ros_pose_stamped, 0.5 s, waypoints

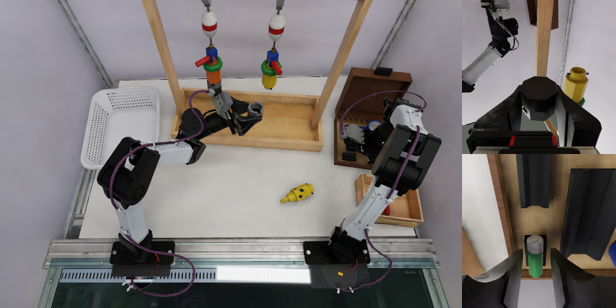R 328 -476 41, 3 17 -98, 99 -17 0, 31. L 371 -52 245, 32 -92 23, 94 33 0, 47. Camera -180 3 948, 50 2 -87, 0 -100 -2
right_pose: {position: {x: 0.3282, y: -0.4764, z: 0.0412}, orientation: {x: -0.762, y: -0.642, z: -0.067, w: 0.056}}
right_gripper: {position: 0.0308}
left_pose: {position: {x: 0.3709, y: -0.0522, z: 0.2451}, orientation: {x: 0.360, y: 0.507, z: -0.451, w: 0.640}}
left_gripper: {position: 0.0475}

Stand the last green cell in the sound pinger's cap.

right_pose: {position: {x: 0.3269, y: -0.4766, z: 0.0335}, orientation: {x: -0.765, y: -0.638, z: -0.069, w: 0.054}}
right_gripper: {position: 0.0316}
left_pose: {position: {x: 0.3709, y: -0.0522, z: 0.2452}, orientation: {x: 0.360, y: 0.507, z: -0.451, w: 0.640}}
left_gripper: {position: 0.0320}
